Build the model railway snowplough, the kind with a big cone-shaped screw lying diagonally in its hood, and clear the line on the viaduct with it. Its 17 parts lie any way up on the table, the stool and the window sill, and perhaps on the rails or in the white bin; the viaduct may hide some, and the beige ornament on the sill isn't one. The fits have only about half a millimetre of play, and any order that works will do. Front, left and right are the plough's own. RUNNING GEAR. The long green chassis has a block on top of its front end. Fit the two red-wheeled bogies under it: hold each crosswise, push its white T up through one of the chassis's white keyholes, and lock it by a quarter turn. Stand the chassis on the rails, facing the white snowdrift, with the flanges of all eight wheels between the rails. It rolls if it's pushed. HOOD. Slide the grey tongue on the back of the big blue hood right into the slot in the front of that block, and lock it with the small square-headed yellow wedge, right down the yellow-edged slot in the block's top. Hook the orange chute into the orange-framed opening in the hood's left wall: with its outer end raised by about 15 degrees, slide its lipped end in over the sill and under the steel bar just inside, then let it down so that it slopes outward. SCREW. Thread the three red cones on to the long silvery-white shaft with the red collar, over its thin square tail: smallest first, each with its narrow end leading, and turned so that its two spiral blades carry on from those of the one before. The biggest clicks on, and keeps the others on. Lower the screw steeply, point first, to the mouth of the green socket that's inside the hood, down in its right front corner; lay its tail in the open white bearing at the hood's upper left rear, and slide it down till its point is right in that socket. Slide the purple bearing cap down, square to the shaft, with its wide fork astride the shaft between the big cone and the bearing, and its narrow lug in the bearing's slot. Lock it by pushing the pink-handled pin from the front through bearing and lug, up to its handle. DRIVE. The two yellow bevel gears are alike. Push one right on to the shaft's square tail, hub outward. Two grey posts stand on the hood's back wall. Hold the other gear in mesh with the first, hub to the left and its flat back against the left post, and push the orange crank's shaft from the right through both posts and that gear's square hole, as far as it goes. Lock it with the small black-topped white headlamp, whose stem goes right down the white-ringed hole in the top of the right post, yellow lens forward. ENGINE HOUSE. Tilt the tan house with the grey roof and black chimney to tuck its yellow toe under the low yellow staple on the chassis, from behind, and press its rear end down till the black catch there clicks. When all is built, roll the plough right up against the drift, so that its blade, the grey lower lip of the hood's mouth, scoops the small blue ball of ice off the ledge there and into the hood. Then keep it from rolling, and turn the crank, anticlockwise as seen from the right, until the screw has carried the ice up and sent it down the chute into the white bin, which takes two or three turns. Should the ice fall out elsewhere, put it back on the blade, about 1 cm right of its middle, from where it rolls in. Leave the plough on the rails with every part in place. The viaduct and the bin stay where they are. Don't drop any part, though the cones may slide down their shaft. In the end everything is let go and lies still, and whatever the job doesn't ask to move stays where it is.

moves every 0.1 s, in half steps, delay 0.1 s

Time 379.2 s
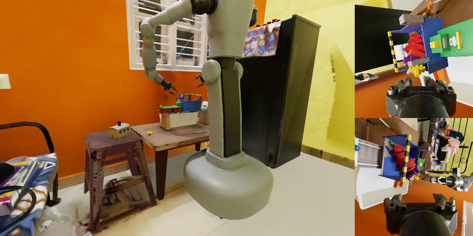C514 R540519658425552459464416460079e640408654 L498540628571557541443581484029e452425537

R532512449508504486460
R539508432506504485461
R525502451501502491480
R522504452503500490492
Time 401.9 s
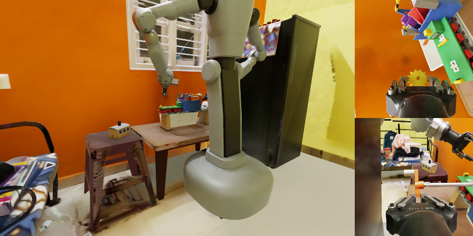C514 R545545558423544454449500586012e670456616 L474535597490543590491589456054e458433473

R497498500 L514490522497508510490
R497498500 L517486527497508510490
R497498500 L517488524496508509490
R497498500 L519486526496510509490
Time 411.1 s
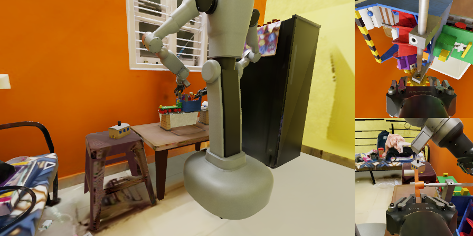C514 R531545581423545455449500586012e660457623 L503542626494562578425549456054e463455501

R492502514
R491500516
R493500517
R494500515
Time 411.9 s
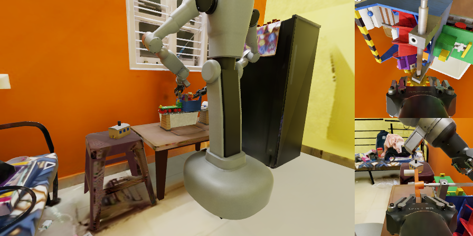C514 R529545584423545455449500586012e659457624 L503542626494562578425549456054e463455501

hold
R497500505
R494500508
R493500510
R495500511
R493500513
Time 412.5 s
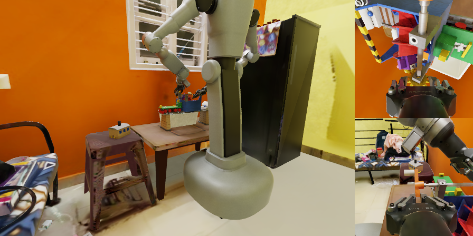C514 R528545585423545455449500586012e658457624 L503542626494562578425549456054e463455500

R493500513
R495500511
R494500508
R494500508
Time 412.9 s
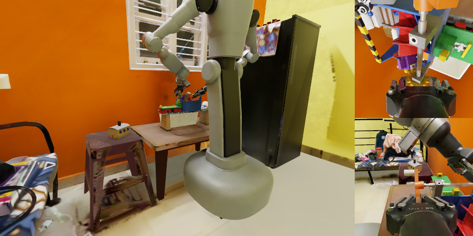C514 R527545587423545455449500586012e657457624 L503542626494562578425549456054e463455500

R494500508
R494500508
R495500507
R495500507
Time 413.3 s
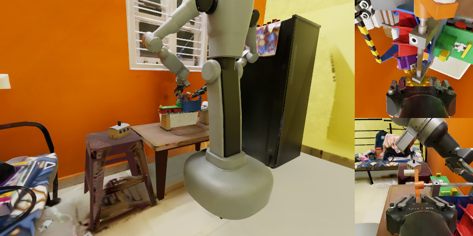C514 R526545589423545455449500586012e657457625 L503542626494562578425549456054e463455500

R497500508
R497500505
hold
hold
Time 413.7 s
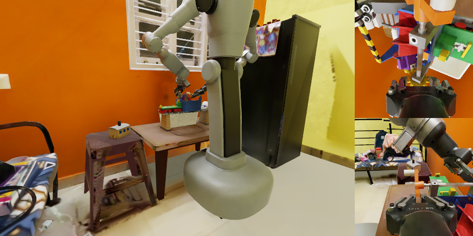C514 R526545589423545455449500586012e656458625 L503542626494562578425549456054e463455500

hold
R497500505
R494500508
R493500510499500502490
R493500510
R495500511
R494500508
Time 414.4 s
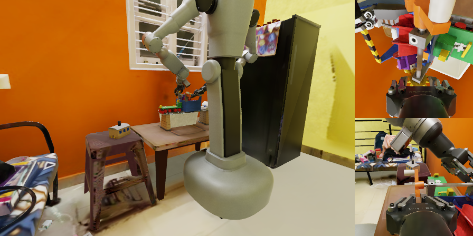C514 R525545591423544454449500586012e655458625 L503542626494562578425549456054e463455500

R493500510499502502490
R492500511
R492502514
R492502514
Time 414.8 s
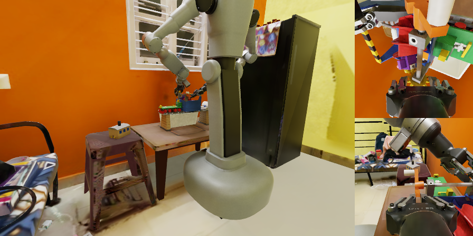C514 R524545592423543454449501586012e654458625 L503542626494562578425549456054e463455501

R495500507
R495500507
R497500505
R498500503
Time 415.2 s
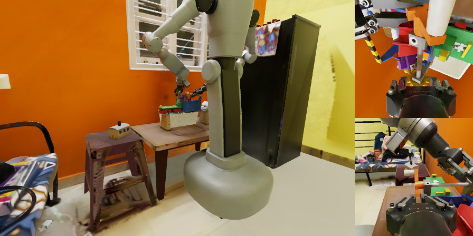C514 R523545593422543454449501586012e654458626 L503542626494562578425549456054e463455501

R498500503
R498500503
R498500503
R498500503
R498500503
R498500503
R498500503
R498500503
R498500503
R498500503
R498500503
R499500502502500501514 L500500500499500502515
R499500502502500501509 L500500500499500502515
R500500500500500500506 L502500501500500500513
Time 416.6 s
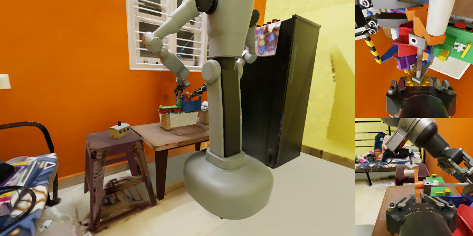C514 R523545593422543454449500586016e654458626 L503542626494562578424548456059e463455501

R505502496 L499498502500500500505
R515498503 L499492494
R524492507 L498486489
R521494508 L495490489
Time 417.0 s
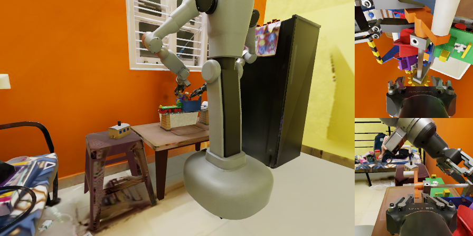C514 R524545594422543454449500586020e654458626 L504541625495563578424548456068e463454500

R520492510 L498492489
R523488509 L498490486
R528490515 L497488483
R530488514 L499486484
